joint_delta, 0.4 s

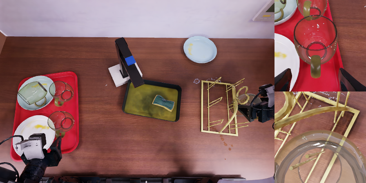R joints -49 109 80 -54 -36 -64, 328 -465 111, 51 31 -80, 35 -93 -13, 93. L joints 63 28 20 -48 43 45, 171 330 119, 79 7 -61, 8 -100 -1, 57. Camera 149 -1 707, 36 1 -93, 2 -100 0

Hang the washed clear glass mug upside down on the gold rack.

R510505501508513514503 L500500500500500500499
